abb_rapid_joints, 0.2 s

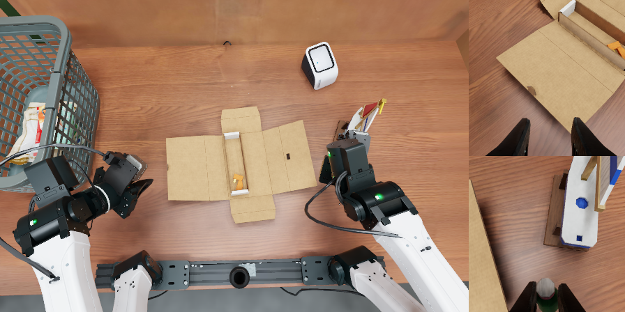R joints 16 58 41 -43 24 25, 262 -244 143, 58 -25 -78, -28 -96 10, 15. L joints 28 54 48 -61 40 57, 216 236 190, 54 -45 -71, -64 -77 0, 27. Camera 60 30 793, 33 -1 -95, -3 -100 0
T_ROB_R: MoveAbsJ [16.2,58.3,40.8,-43.4,23.7,25.1], vmax, fine, tool0;
T_ROB_R: g_MoveTo 14.7;
T_ROB_L: MoveAbsJ [28.1,54.5,47.7,-61.5,39.8,57.3], vmax, fine, tool0;
T_ROB_L: g_MoveTo 27.3;

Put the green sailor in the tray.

T_ROB_R: MoveAbsJ [26.6,75.5,61.2,-58.5,19.3,36.0], vmax, fine, tool0;
T_ROB_R: g_MoveTo 11.2;
T_ROB_L: g_MoveTo 28.0;
